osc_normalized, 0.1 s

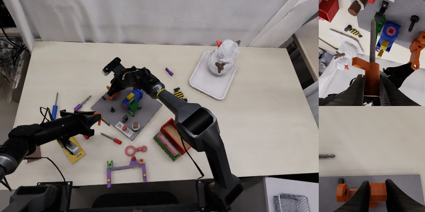R 445 103 109, 38 48 -79, 79 -61 1, 18. L 252 150 190, 52 -68 -52, 56 73 -39, 16. Camera -3 0 859, 41 -11 -91, -2 -99 11

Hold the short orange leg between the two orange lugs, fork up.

[0.001, 0.000, -0.007, 0.005, -0.007, -0.002, 1.00, 0.000, 0.000, 0.000, 0.000, 0.000, 0.000, 1.00]
